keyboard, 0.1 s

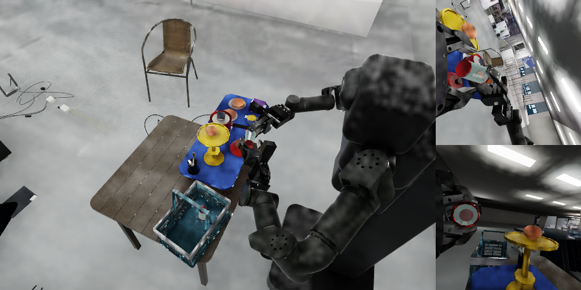R 138 834 797, -74 -5 -67, -11 99 4, 48. L 134 828 744, -9 9 99, 95 30 6, 70. Camera 1192, 0 75 66, 100 0 0

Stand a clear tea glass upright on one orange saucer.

R> x45 L> s2
